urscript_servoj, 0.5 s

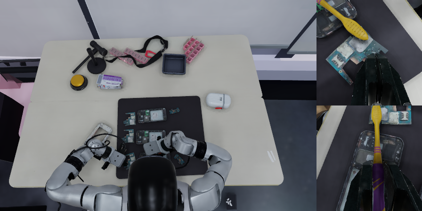R joints -46 -37 53 -27 14 51 58, 168 22 31, -26 60 -76, 95 31 -7, 12. L joints -29 76 -50 -6 -18 -23 -69, 144 133 17, -35 -58 -74, -85 53 -2, 0. Camera -1 -19 989, 38 0 -92, -5 -100 -2
servoj([-0.8111, -0.6407, 0.9215, -0.4627, 0.2423, 0.8971, 1.0157]) # right
rq_move(218) # right
servoj([-0.5090, 1.3194, -0.8808, -0.1108, -0.3105, -0.4014, -1.1983]) # left
rq_move(255) # left

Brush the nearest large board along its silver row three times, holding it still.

servoj([-0.7827, -0.6163, 0.8911, -0.4713, 0.1830, 0.9143, 0.8649]) # right
rq_move(255) # right
servoj([-0.5020, 1.3071, -0.8929, -0.1046, -0.2962, -0.3763, -1.1888]) # left
